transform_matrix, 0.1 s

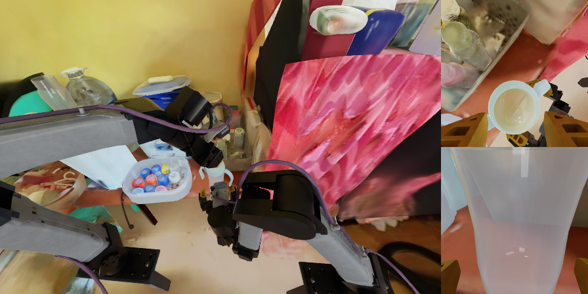R 248 50 25, 96 25 -11, 26 -97 1, 84. L 257 54 205, 41 -41 -82, -70 -71 1, 40. Camera -80 -5 558, 73 8 -68, 8 -100 -3
right matrix: 0.103 0.258 0.961 0.248 0.041 -0.966 0.255 0.050 0.994 0.013 -0.110 0.025; gripper: 0.084
left matrix: 0.582 -0.705 0.405 0.257 -0.574 -0.709 -0.409 0.054 0.576 0.005 -0.818 0.205; gripper: 0.040

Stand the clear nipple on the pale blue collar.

right matrix: 0.102 0.248 0.963 0.236 0.037 -0.969 0.246 0.045 0.994 0.011 -0.108 0.026; gripper: 0.085
left matrix: 0.570 -0.703 0.425 0.240 -0.563 -0.711 -0.421 0.072 0.599 0.001 -0.801 0.255
